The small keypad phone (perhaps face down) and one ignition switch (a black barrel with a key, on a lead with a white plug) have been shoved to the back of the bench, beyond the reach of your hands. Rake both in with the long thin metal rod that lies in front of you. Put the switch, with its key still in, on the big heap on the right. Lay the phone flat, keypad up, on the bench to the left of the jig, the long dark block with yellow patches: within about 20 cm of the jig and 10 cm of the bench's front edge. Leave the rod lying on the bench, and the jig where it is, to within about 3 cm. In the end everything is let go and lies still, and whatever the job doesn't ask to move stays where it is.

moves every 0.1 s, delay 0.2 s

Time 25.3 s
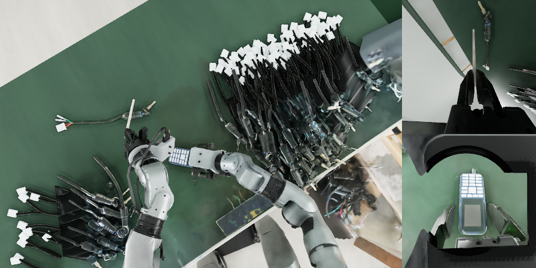C582 R493747265432573511517501599064e558704233 L451711280451559564489569428004e468684205

R502502500499500499460
R502502499499500500460
R502492500
R501482500
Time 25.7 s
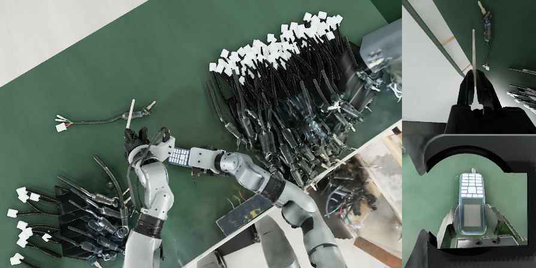C582 R493747265432573510517501599048e558704233 L451711280451559564489569428004e468684205

R499474482500493500490
R495469464500486502490
R494476445500479502490
R495487434498476501490
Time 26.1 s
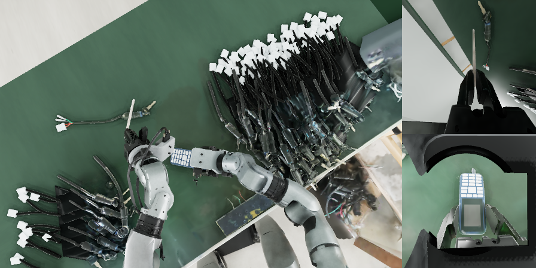C582 R495742263434574509513500599048e560703234 L451711280451559564489569428004e468684205

R496493425498472501490
R497494420499469502490
R498497422499470501490
R499500428499473501490
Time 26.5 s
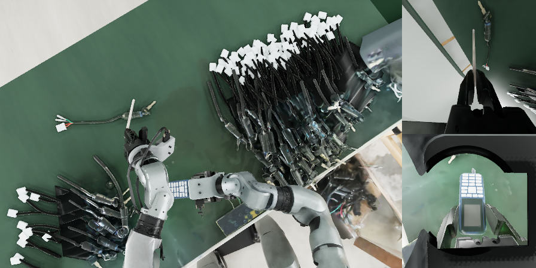C582 R494738244433574492488501599048e564703234 L451711280451559564489569428004e468684205

R500508441499478500490e494511490 L501506500
R500512449499482501490e495512489 L501512500
R500519470500490501490 L500519500
R501523483500495502490 L500524499
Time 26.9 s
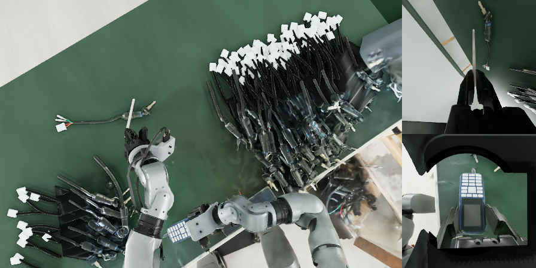C582 R494739217441574467454503589048e563706232 L451711281451559565488569429004e468684205

R500520492 L500523499
R499514496 L500520499
R498506498500499501521 L501513494
R498502498500500501521 L502507490
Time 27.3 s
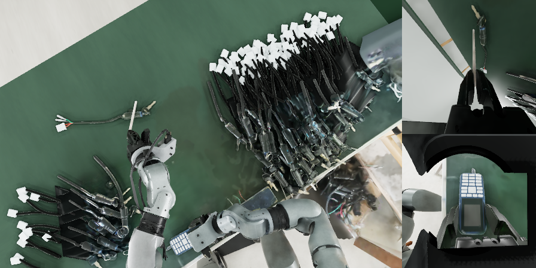C582 R495747211443574463448502586048e564709229 L451718281451559565489569429004e469687205

R499501498500500500517 L509504484
L515504481499502500496
R499489498 L525503479499504500496
R499479499 L532503479499506499496
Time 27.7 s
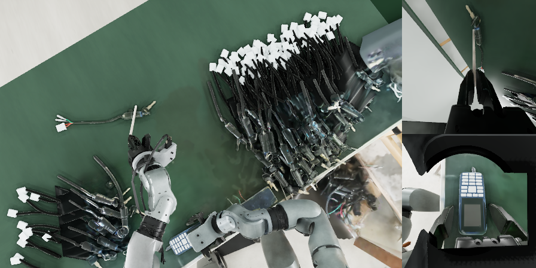C582 R494748211443574464448502585067e564709229 L451720278451559564489569429004e468689203

R505468512499507503500 L535504476499509499496
R513464523497515504500 L532503473500511499496
R519468534497521505500 L529503469500517499496
R521473538498523506500 L526503466499521499496
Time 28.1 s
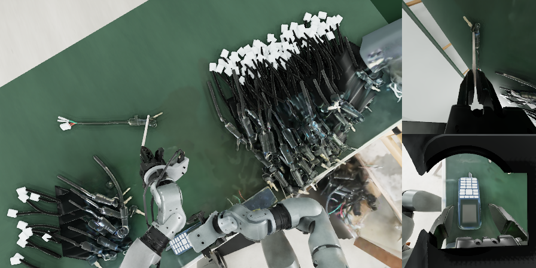C582 R495741214440573467452500588068e565708230 L460720269455558568483569429004e463689197

R524476546498527507495 L523503464499524499496
R526476552499529508495 L524503464499526498496
R527476555499531508495 L521503463499526497496
R528477556499531508500 L520503462498525497496
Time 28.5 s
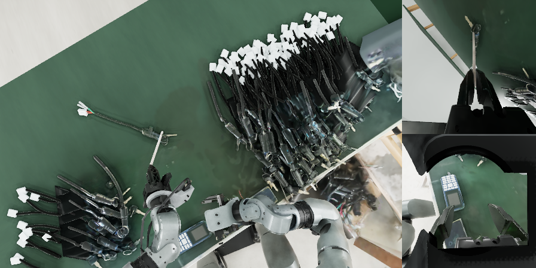C582 R503732228429569485480500598065e574709228 L465720257470558576467568435004e457687184

R522482543499524506500 L518504463498523496496
R517488531499517504500 L516505464498521496496
R509494515499508502500 L512505472498515496496
R505499505499503501500 L511506479498511496496
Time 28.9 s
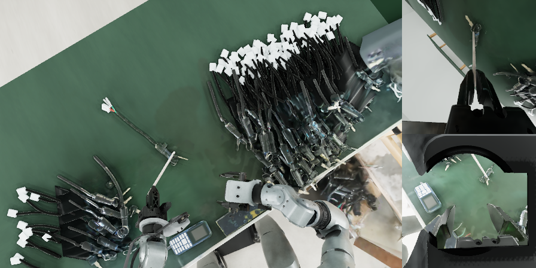C582 R512725246423563510513500599062e580710225 L468719244491557581451568446004e454677167

R502501500 L510497490498506496496
R502502499 L506488496497503497496
R501502499 L506481500497501497496
R501502499 L503479501497500497496
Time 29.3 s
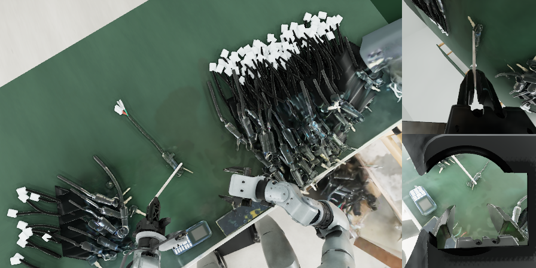C582 R513724248422562514518500598062e580710224 L470717239501557582445569453004e456671160

L502489499497499497496
L502499498497499497496
L500505497497499498496
L500505497497499498496
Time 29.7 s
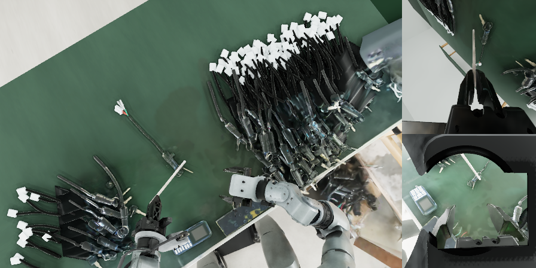C582 R513725248422562513518501598062e580710224 L471709240503557582445570454004e457668159

L500506497497499498496
L499505498498499499496
L499505498
L499503499
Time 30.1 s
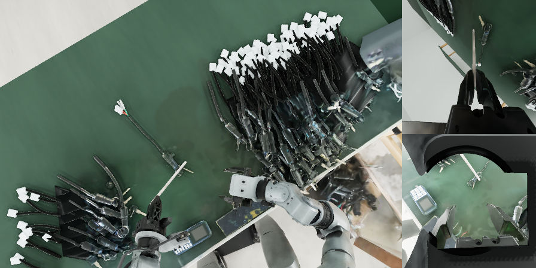C582 R513725248422562513518501598062e580710224 L472709239504558582446570453004e457668159

hold
hold
hold
hold
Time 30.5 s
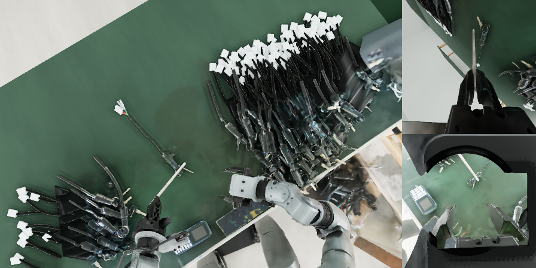C582 R513725248422562513518501598062e580710224 L471710239503559581446569452004e457668159

hold
L500503499501495494496
L499506498502490488496
L499512496503482477496
L499516495504477470496
L498519494505474467496
L497519494504473467496
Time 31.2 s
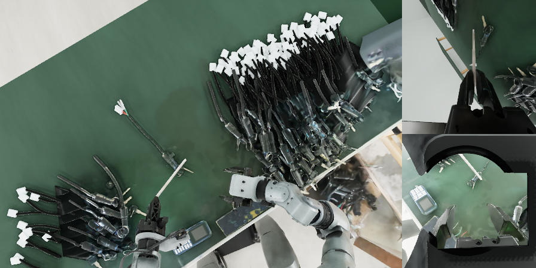C582 R513725248422562513518501598062e581710224 L471712239502555584467579449004e457669159

L497519493504474468496
L498518493504475469496
L498519493504475468496
Re505496503 L499519493504474467496
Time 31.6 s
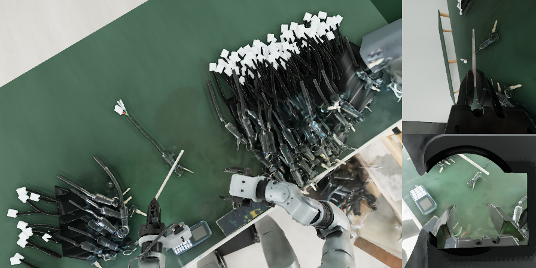C582 R513725248422562513518501598062e581710224 L470717238496550587511586451004e455672161

Re505495503 L498518494505473466496
L498517495506473466496
R498499498 L498516495506473466496
L498515496506473466496
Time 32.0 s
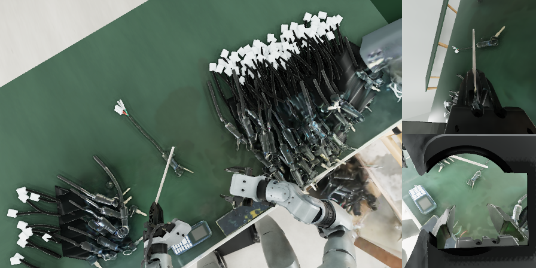C582 R514725248423562513518502598062e582709225 L469726235486549586562572469004e454677163

L498515496507474466496
L498515496507473466496e502522495
L498514497507475468496e503523494
L498510501508477472496
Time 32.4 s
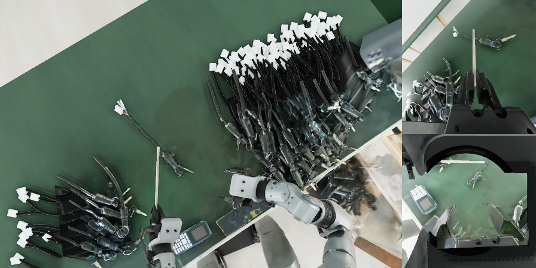C582 R514725248423562513518502598062e582709225 L469733233478551583591541499004e455683164

Re505495503 L497510503508481477496
Re505494503 L499518500506483479496
R488504504499505500500 L499522500504490487496
R477508509498510499500 L499522501503495494496
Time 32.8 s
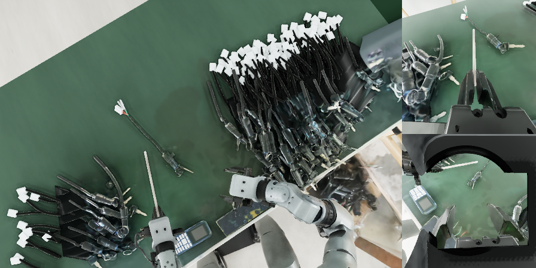C582 R514725248423562514518501598062e581709225 L468739232473554579596508527004e456691162

R463516517498518495494 L499517500
R456523525499524492494 L502514499
R455527525498526491494 L503510497499502500526
R461528527499525490500 L503507497498502500526
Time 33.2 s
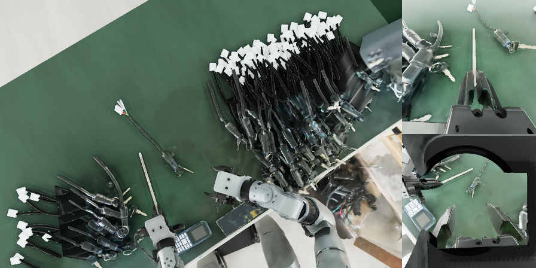C582 R501726250424561521530504595058e569711226 L467745233470553579593499536004e458698162

R467524524500522491500 L504501499499502500518
R471519522501519493500 L504499499
R481514518501514495500e476487499 L503486500
R488509513501510496500 L503472500
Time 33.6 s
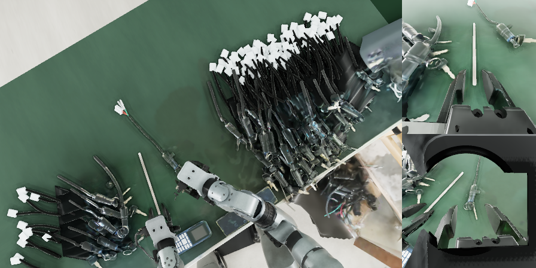C582 R485734257437568538555504584053e548711222 L467748232470555578594500535029e458698162

R494504507501505498500 L496459494504501500508
R496500501 L490452488508502500508
R498498500 L483451484512502501514
R498496500 L482453484514502501510
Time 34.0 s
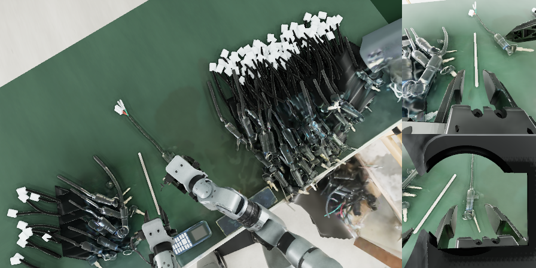C582 R481737261445571545564501577053e541707221 L464738230469553579594503534034e456690160

R497496500 L487464489512502500508
R497496500 L492473494510502499500
R498497500 L498487497506502498500
R498498500 L500495498
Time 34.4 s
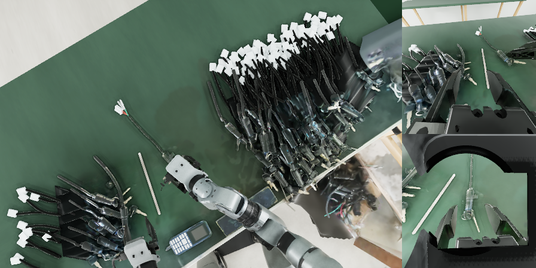C582 R481737261446571545564501576053e541707221 L457724224468542585594502534048e457673156

R499499500
L500501498
L500501498
L500501498
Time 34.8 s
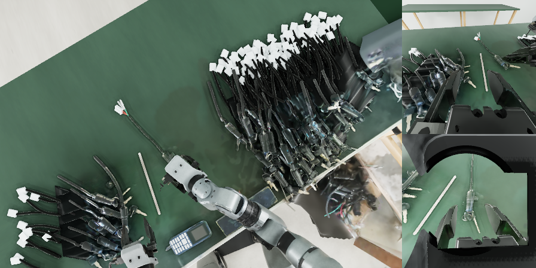C582 R481737261445570545564500577053e541707221 L456722224470538587594499533048e457671157

hold
hold
hold
hold
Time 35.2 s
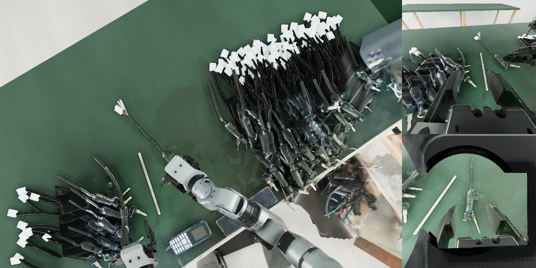C582 R481737261445570545564500577053e541707221 L456722223470539587594499533048e457671157

R497505503
R493510506
R490516508500499500500
R490520509
R494520508
R496519506
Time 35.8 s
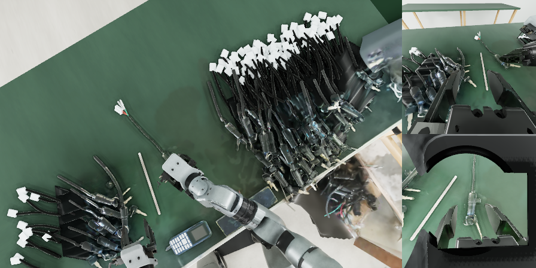C582 R478740262444570544563502577053e540705222 L456722223470539587594499533048e457671157

R498513504
R498508503
R499503502502499500460
R499500501502499500460
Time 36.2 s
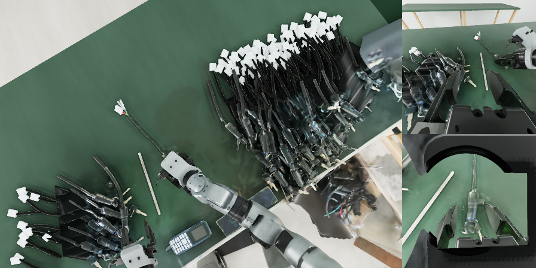C582 R477747264444571544564502577053e539704222 L456722223470539587594499533048e457671157

R499498501502499500462
R500499501501500499480
R500499501501500499482
R500500501501500499482
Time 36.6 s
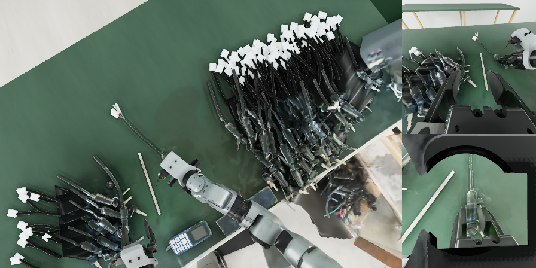C582 R476747264444570544563502578019e539704222 L456722223470539587594499533048e457671157

R500499501501500500482
R500490501
R500481501
R508470504501502502490
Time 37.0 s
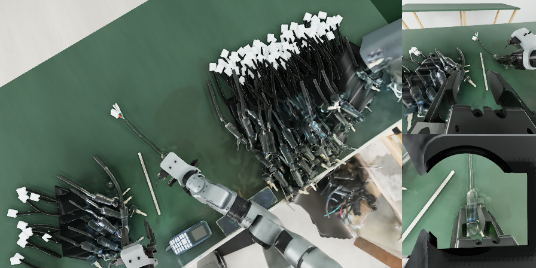C582 R476747264444570544563501578019e539704222 L456722223470539587594499533048e457671157

R515462507502503503490
R523460509503505505490
R529463511504506506490
R539463515505508508490
